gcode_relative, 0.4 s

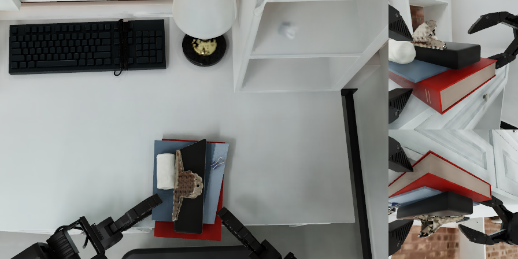R 225 -58 56, 71 64 -30, 21 22 95, 78. L 260 111 54, 53 -79 -31, -17 26 -95, 77. Camera 154 17 1198, 25 -1 -97, -2 -100 0

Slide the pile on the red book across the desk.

T1 G91 G1 X-16.5 Y-27.6 Z0.5 A0.2 B-0.3 C-1.1 S75.7
T2 G91 G1 X-24.8 Y-26.0 Z0.6 A-0.2 B0.1 C-0.3 S75.6
